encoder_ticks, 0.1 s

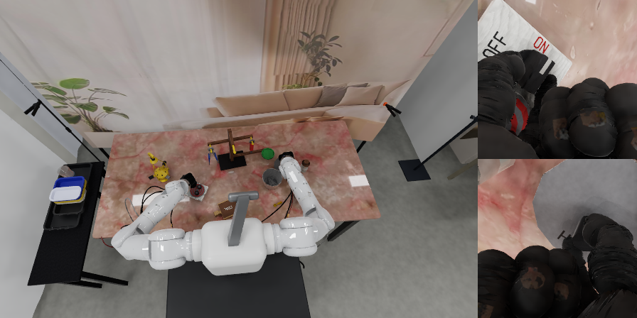R joints -69 -56 64 -77 -74 3 36, 545 -339 56, 3 14 -99, -95 31 1, 18, tips 16 -129 196, 10 -162 195, 8 -122 129, 21 -120 123, 32 -118 111. L joints 69 -40 -42 -95 90 -20 -22, 458 262 45, 1 29 -96, 87 -48 -14, 27, tips -8 122 189, -8 165 191, -1 122 125, 9 123 120, 18 125 101. Camera -197 -17 1426, 50 -3 -86, -9 -100 -2
1262,1408,2772,1175,1211,2086,2453,18,16,-129,196,10,-162,195,8,-122,129,21,-120,123,32,-118,111,2837,1596,1574,971,3071,1815,1795,27,-8,122,189,-8,165,191,-1,122,125,9,123,120,18,125,101

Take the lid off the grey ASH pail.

1259,1396,2767,1195,1207,2093,2440,0,15,-130,196,10,-163,195,8,-122,129,21,-120,123,32,-118,111,2837,1596,1574,971,3071,1815,1795,30,-8,122,189,-8,164,191,-1,122,125,9,123,120,18,125,100
